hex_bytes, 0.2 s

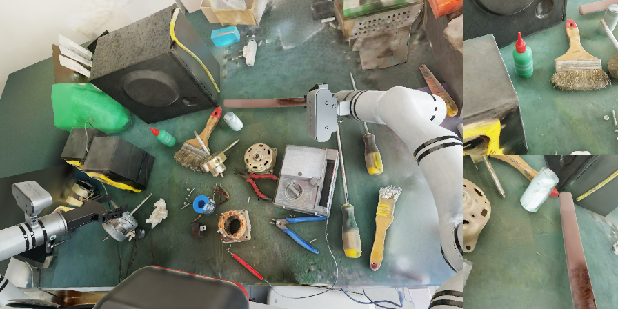R -81 675 421, -55 62 56, 17 -57 80, 20. L -595 584 188, 29 82 49, 86 0 -51, 64. Camera 731, -37 84 39, 91 40 0

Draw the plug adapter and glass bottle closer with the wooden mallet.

81786B7C678E797872FFF800800800800800800000
